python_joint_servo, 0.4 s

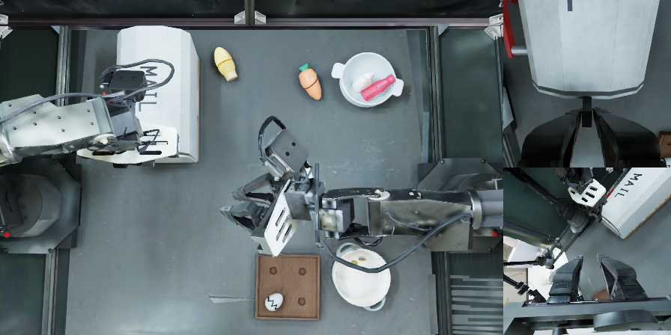R joints 2 -8 21 -22 19 70, 0 26 279, 8 84 -53, 67 -44 -60, 26. L joints 19 -9 22 -3 79 -72, 80 190 183, -6 1 -100, 2 -100 -2, 10. Camera -8 0 851, 11 -1 -99, 0 -100 1
right.servo_j([0.032, -0.138, 0.369, -0.383, 0.338, 1.223])
right.gripper.move(0.026)
left.servo_j([0.338, -0.157, 0.379, -0.052, 1.376, -1.258])
left.gripper.move(0.010)

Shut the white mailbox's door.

left.servo_j([0.369, -0.142, 0.358, -0.040, 1.375, -1.237])
left.gripper.move(0.000)
